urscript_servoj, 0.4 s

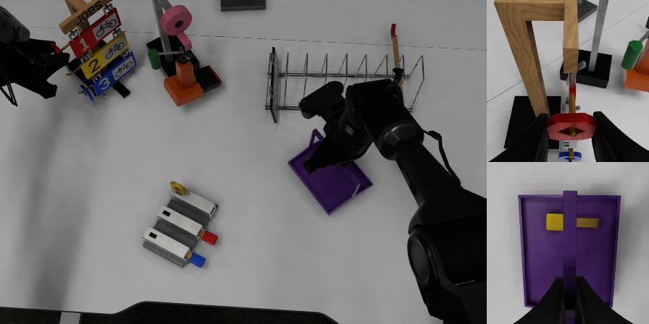R joints 15 115 -83 1 57 -24, 395 -191 108, 9 6 -99, 62 -78 0, 8. L joints 18 113 -80 -70 49 101, 507 300 204, 65 -52 -55, -63 -78 -1, 30. Camera 4 -54 954, 40 3 -92, 7 -100 0
servoj([0.2701, 2.0022, -1.4496, 0.0195, 0.9974, -0.4114]) # right
rq_move(235) # right
servoj([0.3126, 1.9783, -1.3940, -1.2228, 0.8465, 1.7591]) # left
rq_move(179) # left

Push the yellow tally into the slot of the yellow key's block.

servoj([0.2371, 2.0004, -1.4499, 0.0720, 1.0112, -0.8277]) # right
rq_move(255) # right
servoj([0.3126, 1.9783, -1.3941, -1.2227, 0.8473, 1.7591]) # left
rq_move(255) # left
